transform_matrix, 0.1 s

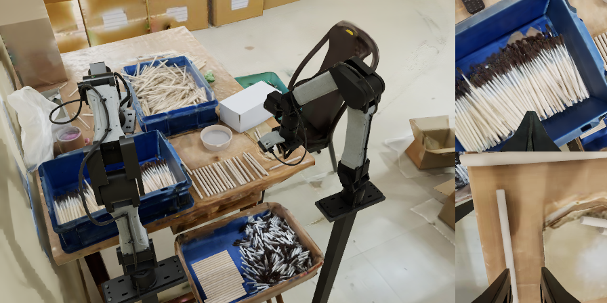R 272 -251 41, 7 2 -100, 100 4 7, 26. L 314 268 271, 36 -17 -91, -43 -90 0, 0. Camera -587 363 981, 68 -31 -67, -42 -91 0
right matrix: -0.045 0.996 0.073 0.272 0.999 0.044 0.015 -0.251 0.012 0.074 -0.997 0.041; gripper: 0.026
left matrix: 0.827 -0.428 0.365 0.314 -0.391 -0.904 -0.173 0.268 0.404 0.000 -0.915 0.271; gripper: 0.000

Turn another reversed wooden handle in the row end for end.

right matrix: -0.027 0.999 0.030 0.266 1.000 0.027 0.002 -0.253 0.001 0.030 -1.000 0.032
left matrix: 0.828 -0.427 0.364 0.314 -0.390 -0.904 -0.173 0.268 0.403 0.001 -0.915 0.271
